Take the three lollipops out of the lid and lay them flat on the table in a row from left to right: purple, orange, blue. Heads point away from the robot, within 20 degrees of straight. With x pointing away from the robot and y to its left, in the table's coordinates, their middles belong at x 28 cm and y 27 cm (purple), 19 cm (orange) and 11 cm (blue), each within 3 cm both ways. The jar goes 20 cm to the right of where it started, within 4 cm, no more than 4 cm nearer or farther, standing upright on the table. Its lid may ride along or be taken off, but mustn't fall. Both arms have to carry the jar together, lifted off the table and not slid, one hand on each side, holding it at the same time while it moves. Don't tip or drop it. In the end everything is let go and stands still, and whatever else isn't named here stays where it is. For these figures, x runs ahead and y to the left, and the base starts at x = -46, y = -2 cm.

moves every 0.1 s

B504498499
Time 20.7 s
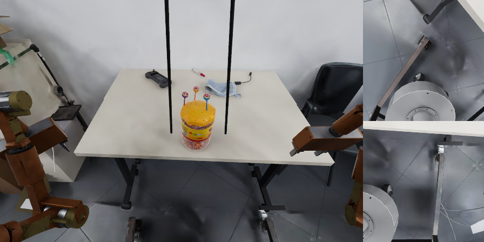C544 R614635344500598519600500502084e632635291 L384636341498599515575492566084e404638295 E500545

B509495500
R500499501 B513493500
B516491500
B517491500
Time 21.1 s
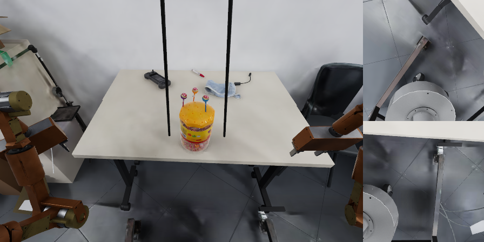C545 R613635344500598519600500502084e631635290 L382637340498599515574492566084e403638294 E500545

B517491499
B517491500
B517491500
B517491500
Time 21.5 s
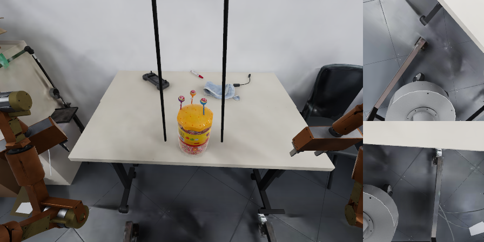C544 R619632346500598519600500501084e637632292 L388633344498599515575492566084e409635297 E500545

B517491500
B517491500
B516491500
B516491500
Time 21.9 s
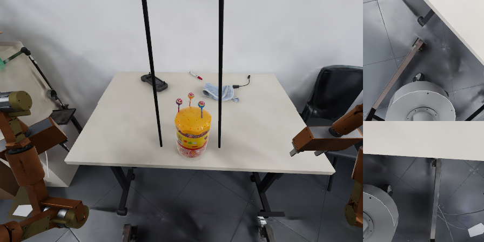C545 R613635343500598519600500502084e631635289 L382636340498599515575492566084e403638294 E500545

B516491500
B517491500
B517491500
B517491500
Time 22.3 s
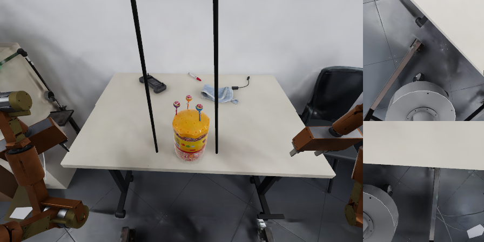C545 R614635340500598519600500502084e632635286 L384636336498599515574492566084e404638290 E500545

B517491500
B517491500
B517491500
B517491500
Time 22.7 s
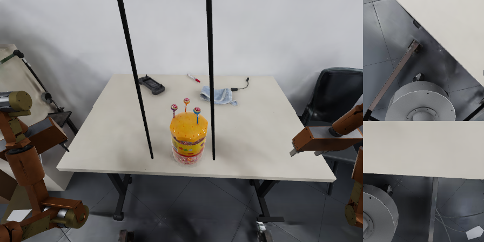C545 R612637341500598519600500500084e629637287 L381638341498599515576492565084e401640294 E500545

B517491500
B517491500
B517491500
B517491500
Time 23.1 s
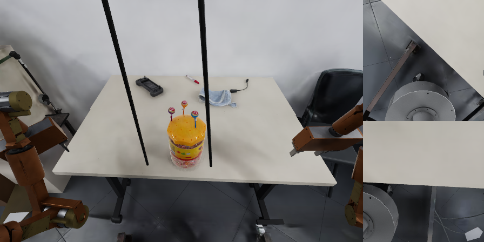C544 R616636344500598519600500501084e633636290 L385637342498599515575492566084e405639296 E500545

B517491500
B517491500
B517491500
B516491500
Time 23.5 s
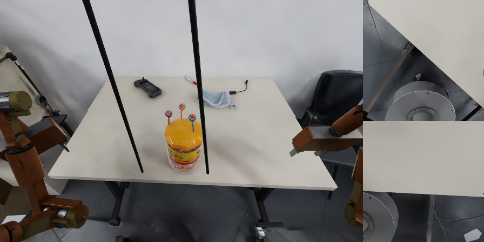C545 R614633348500598519600500501084e631633294 L383635346498599515575492566084e403636299 E500545

B516491500
B516491500
B517491500
B513493500
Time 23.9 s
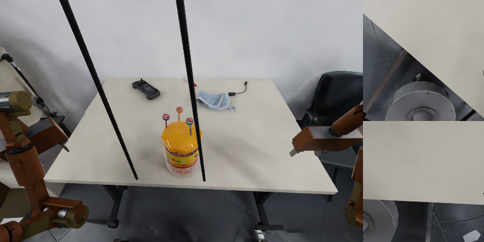C545 R614634342500598519600500501084e632634288 L383635341498599515575492566084e403637294 E500545

B508495500
hold
hold
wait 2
L499499502501501500500e499500500
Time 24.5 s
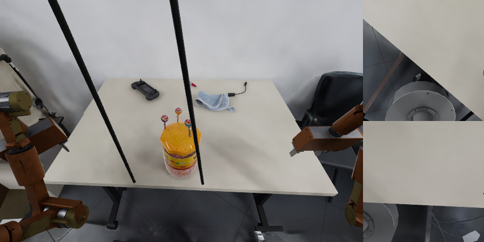C545 R614634342500598519600500501084e631634288 L383635340498599515575492566084e403637294 E500545

L498497509503503501500e496500501
L497493519507505503500e492499502
L497488528510508505500e488499503
L498484535513511506500e484498504
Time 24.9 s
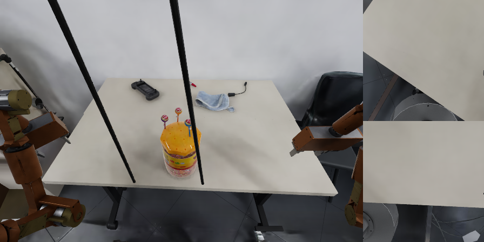C545 R614634342500598519600500501084e631634288 L382631350495596527582488557084e399636295 E500545

L500479541516513506500e481498505
L504474545517516507500e478496506
L509469547518518508500e475495506
L517465548520520508500e472494506
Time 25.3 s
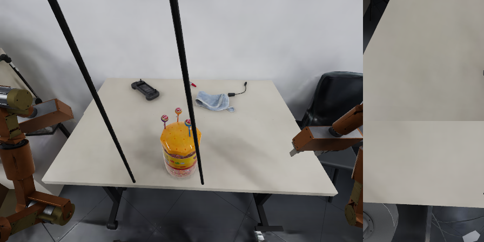C545 R614634342500598519600500501084e631634288 L384621368495587550593486534084e391635298 E500545

L525462546521522509500e470493505
L534462541520523509500e469492505
L543463535519525508500e468490506
L551465528519527507500e467489505
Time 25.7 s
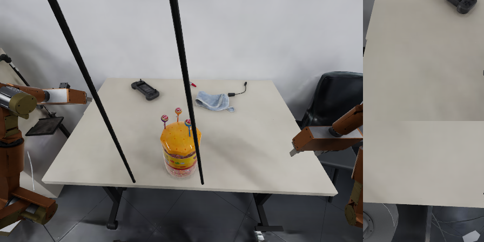C545 R614634342500598519600500501084e631634288 L403602388511564576599495489084e376631300 E500545

L558469519517527506500e466488504
L562475508515527505500e466486504
L564481498514528503500e466486501
L564489489512527502500e467486500
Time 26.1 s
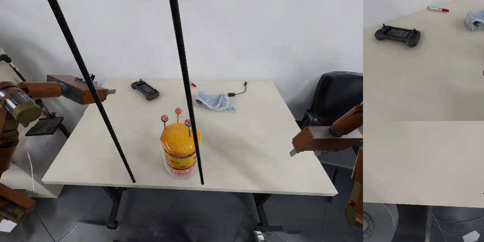C545 R614634342500598519600500501084e631634288 L427592391538549579588506454084e363626301 E500545

L561496480510526501500e468484500
L557501474507525499500e468483499
L551505469505523498500e470483499
L543508466503521497500e472483498
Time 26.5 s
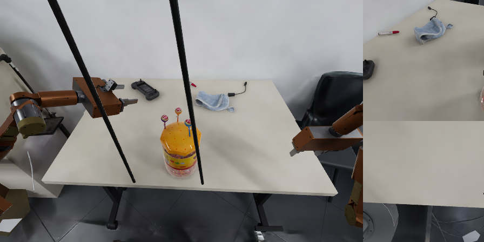C545 R614634342500598519600500501084e631634288 L456592378569538561562513422084e348618301 E500545

L536510465501519496500e474483497
L529511466500516495500e476483497
L523511468499514494500e478484496
L517510471498512495500e480485497
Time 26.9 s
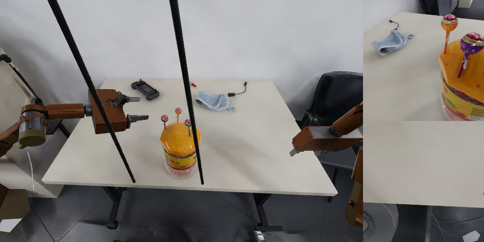C545 R614634342500598519600500501084e631634288 L468597363585532542542509410084e338611299 E500545

L512509475497509495500e483486497
L508508479497507495500e485488497
L505507483497505496500e488490497
L503505488498504496500e490492498
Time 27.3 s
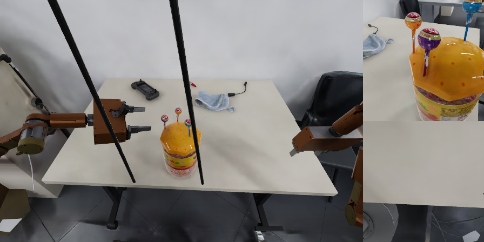C545 R614634342500598519600500501084e631634288 L472599354591527532533502405084e332606298 E500545

L502504492498503497500e493494498
L501502495e496497499
Le499499500
hold
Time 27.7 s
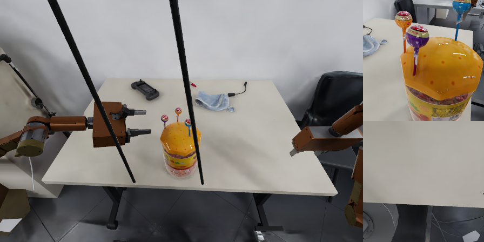C545 R614634342500598519600500501084e631634288 L472600352592526530531500405084e331605298 E500545

hold
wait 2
L505501503500500500462
L509502505500500500462
L511502505500500500483
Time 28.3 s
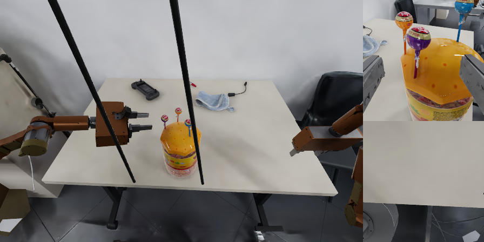C545 R614634342500598519600500501084e631634288 L474601353592526530531500405049e333606299 E500545

L512501505
L512501505
L512502505
L512502505
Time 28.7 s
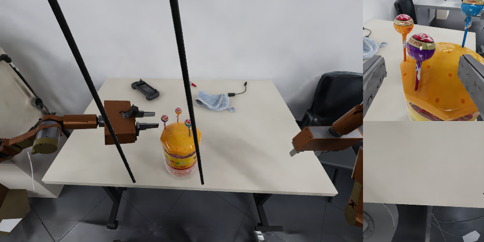C545 R614634342500598519600500501084e631634288 L479601355592526530531500405047e337608302 E500545

L512502504
L512502504
L512501504
L512501504
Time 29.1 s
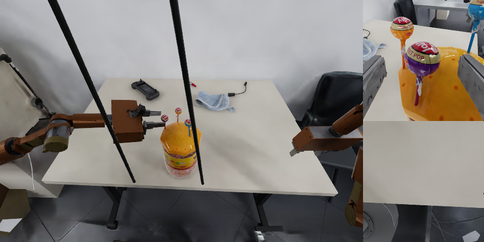C545 R614634342500598519600500501084e631634288 L484602357592526530531500405047e343610304 E500545

L512502504e514509502
L507501502500500500470e509507500
L502500499500500500470
L500500500500500500490
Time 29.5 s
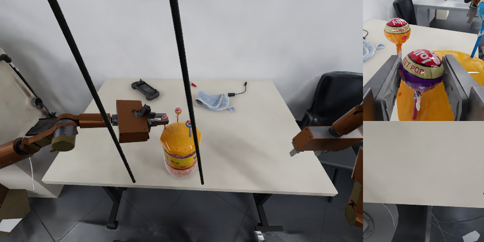C545 R614634342500598519600500501084e631634288 L488603358592526529531499405024e347612305 E500545

L500500500500500500493
L500500500501500500493
L500500500500500500493
L500493500
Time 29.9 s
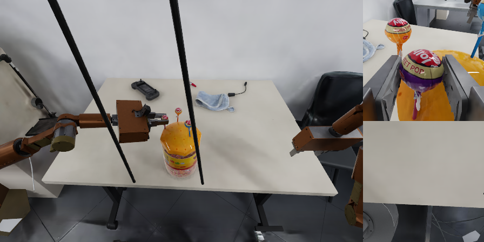C545 R614634342500598519600500501084e631634288 L487603358592526530531499405024e347612305 E500545

L500486500
L496478500498498501490
L492473500496497503490
L483477501494494506504
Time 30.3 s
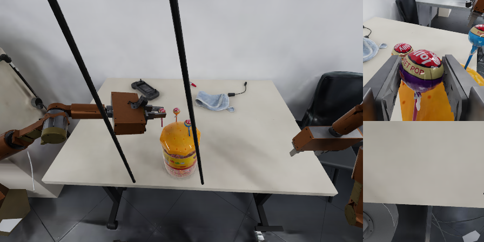C545 R614634342500598519600500501084e631634288 L484594358590531531534496406024e348609309 E500545

L476482501491491508500
L486490501495495504490
L498496501
L500500500500500500504
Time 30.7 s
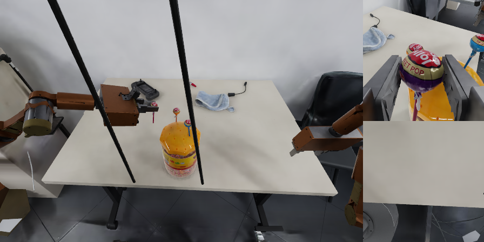C545 R614634342500598519600500501084e631634288 L480589359586537535540492409024e347605313 E500545

hold
L500500500500500500490
L498505504498499501490e501500501
L493521514493495505504e502499502
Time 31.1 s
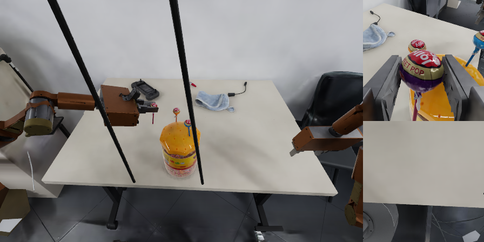C545 R614634342500598519600500501084e631634288 L478592360584540536543490410024e347605313 E500545

L484540527488491510500e504498504
L474555536483487513490e505498505
L463567538478483516490e507498506
L452574535475480519504e508497508
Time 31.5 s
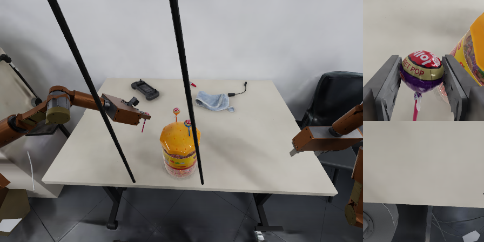C545 R614634342500598519600500501084e631634288 L467614374568563537561480423024e349604314 E500545

L443574529473478520500e509497509
L437569520473477520490e510497509
L433561508473477520490e509496508
L433551498474477520504e509496509
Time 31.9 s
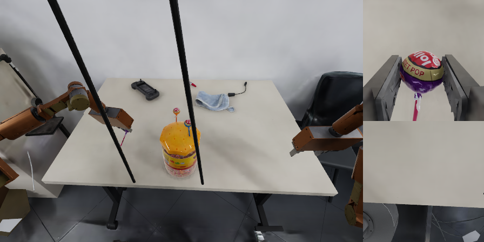C545 R614634342500598519600500501084e631634288 L436648382528594518592480465024e353603318 E500545

L438540491476479519500e509496508
L446529487479482516490e509496507
L456518486482485513490e507497506
L469510488487489510504e506497505
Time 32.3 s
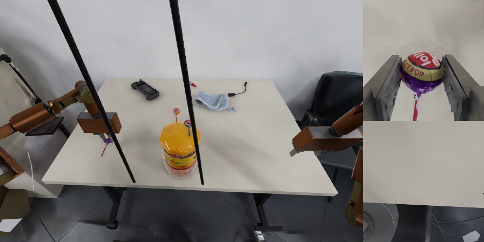C545 R614634342500598519600500501084e631634288 L414660377503600493600496495024e356601321 E500545

L483504493493493506500e503498503
L494502498498498502490e501499501
L499500500
L499500500500500500504
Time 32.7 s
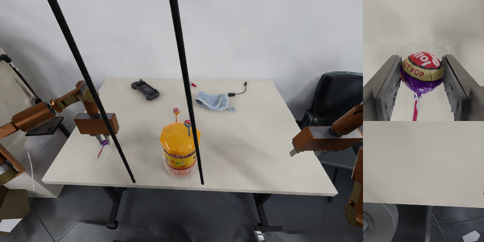C545 R614634342500598519600500501084e631634288 L411660376500599489600500499024e356601321 E500545

hold
L500500500500500500490
L501505500
L501509501500500501504
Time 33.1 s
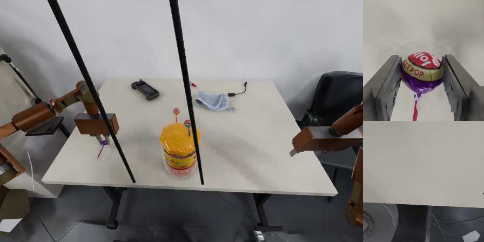C545 R614634342500598519600500501084e631634288 L411661376500599488600500499024e357601321 E500545

L500510502
L501510502500500500490
L500507501
L500505501499499500504
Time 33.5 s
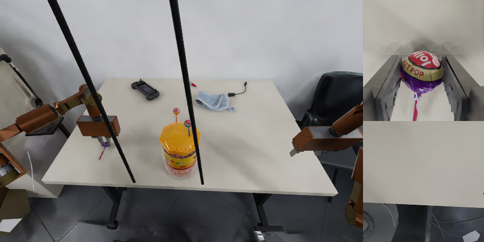C545 R614634342500598519600500501084e631634288 L411665376499599488600501499024e358602321 E500545

L500503501499500500523
L501501500500500500522
L500500500500500500506
hold
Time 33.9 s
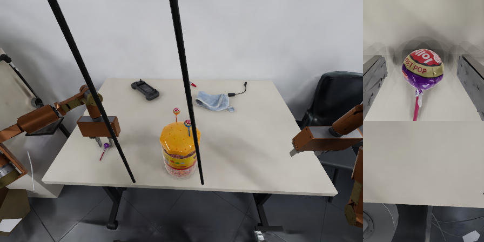C545 R614634342500598519600500501084e631634288 L411666377499599487600501499046e358602321 E500545

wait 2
L501490500
L501480500
L510475499506504496500
L519474498511509492500
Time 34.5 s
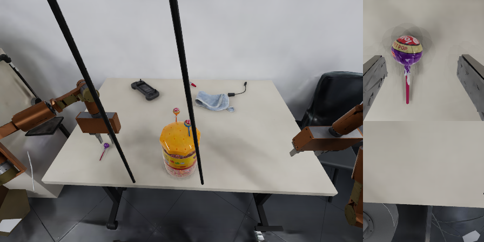C545 R614634342500598519600500501084e631634288 L415657376503600493600497493046e356601321 E500545

L523477497512510491500
L525480496512510491500
L527480496513510491500
L527480496513510491500
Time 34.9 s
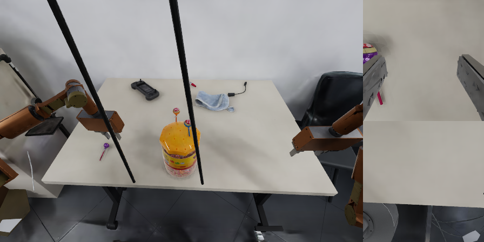C545 R614634342500598519600500501084e631634288 L427648374517598511596486476046e351603317 E500545

L527480495512511491500
L526480495512510491500
L526480496512510491500
L527480496512510491500
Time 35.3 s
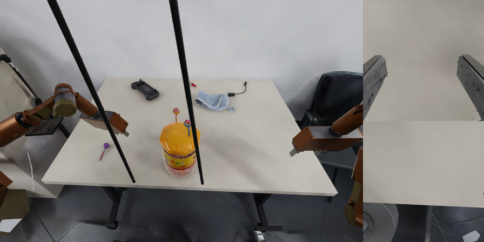C545 R614634342500598519600500501084e631634288 L437640373532592523589479460046e349605314 E500545

L527479496512510491500
L527479496512510491500
L527480495512510491500
L527480495512510491500
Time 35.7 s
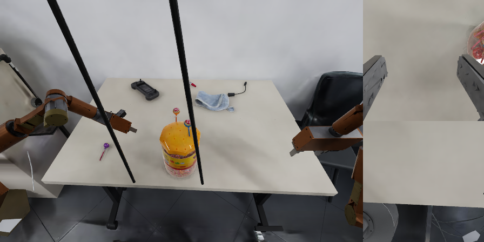C545 R614634342500598519600500501084e631634288 L450630371550580534577477441046e347609310 E500545

L527479495512510491500
L527479495512510491500
L527480495512510491500
L527480496512510491500
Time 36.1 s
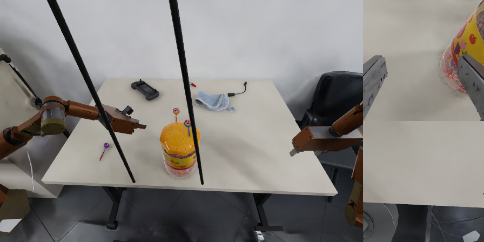C545 R614634342500598519600500501084e631634288 L461621369564567538565479427046e348612307 E500545

L528480495512510491500
L528479495512510491500
L527479495512510491500
L527479495512510491500e510510495
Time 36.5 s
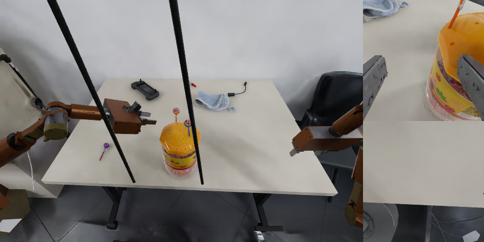C545 R614634342500598519600500501084e631634288 L475610367580547538548488413046e350616305 E500545

L527479495512510491500e511509497
L527479495511510490500
L525481495510509492500
L522483496510508493500
